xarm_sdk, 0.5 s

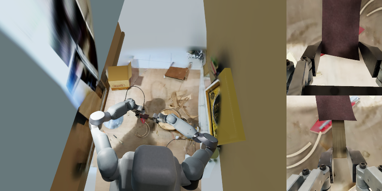R 447 -34 98, 18 54 -82, 95 -31 0, 19. L 473 79 107, -6 -35 -93, -98 17 0, 55. Camera 62 46 1572, 40 2 -92, 8 -100 1
right.set_servo_cartesian([447.3, -33.9, 97.6, 179.7, -34.5, 72.0])
right.set_gripper_position(162)
left.set_servo_cartesian([473.5, 79.2, 107.2, -179.7, -21.1, -100.0])
left.set_gripper_position(458)

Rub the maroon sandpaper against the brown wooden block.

right.set_servo_cartesian([447.4, -35.0, 54.3, 179.6, -36.8, 72.1])
right.set_gripper_position(0)
left.set_servo_cartesian([450.3, 170.2, 82.8, -179.8, -22.6, -100.3])
left.set_gripper_position(115)
